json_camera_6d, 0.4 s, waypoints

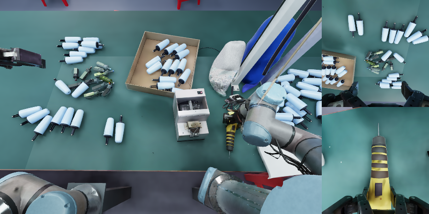R 340 90 766, 0 43 90, -97 -22 10, 47. L -365 -117 438, 3 -6 100, -100 -1 3, 88. Camera 757, -1 -43 -90
{"right": {"position": [0.340, 0.090, 0.766], "rotation": [-0.243, 0.876, -0.416, -0.970, -0.220, 0.102], "gripper": 0.047}, "left": {"position": [-0.365, -0.117, 0.438], "rotation": [-0.004, 0.998, 0.060, -1.000, -0.006, 0.027], "gripper": 0.088}}

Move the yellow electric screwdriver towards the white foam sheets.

{"right": {"position": [0.340, 0.088, 0.765], "rotation": [-0.255, 0.876, -0.410, -0.967, -0.231, 0.109], "gripper": 0.007}, "left": {"position": [-0.365, -0.117, 0.438], "rotation": [-0.004, 0.998, 0.060, -1.000, -0.006, 0.027], "gripper": 0.088}}
